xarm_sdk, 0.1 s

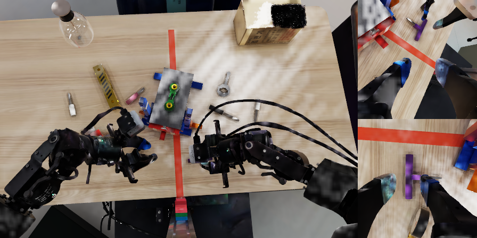R 199 -69 55, -3 50 -87, 100 6 -1, 28. L 211 58 150, 0 -74 -68, -79 -42 45, 31. Camera 154 1 750, 22 -2 -98, -5 -100 1
right.set_servo_cartesian([198.9, -68.8, 54.9, -179.6, -30.0, 93.0])
right.set_gripper_position(254)
left.set_servo_cartesian([211.2, 58.3, 149.8, 146.3, -35.6, -41.0])
left.set_gripper_position(278)

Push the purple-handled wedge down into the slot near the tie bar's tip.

right.set_servo_cartesian([198.0, -65.5, 46.8, -179.2, -30.0, 92.4])
left.set_servo_cartesian([211.1, 58.3, 149.9, 146.2, -35.6, -41.0])
left.set_gripper_position(284)
